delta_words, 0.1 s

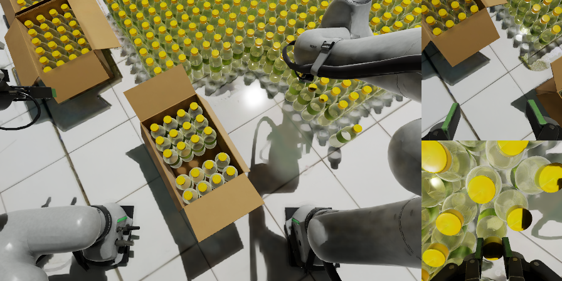R 323 760 473, 0 100 0, -32 0 -95, 30. L -488 527 295, 0 88 48, 100 0 0, 91. Camera 929, -4 96 28, 100 4 0

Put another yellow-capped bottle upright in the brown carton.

R left 23 up 37 near 7 ccw 2 close 30
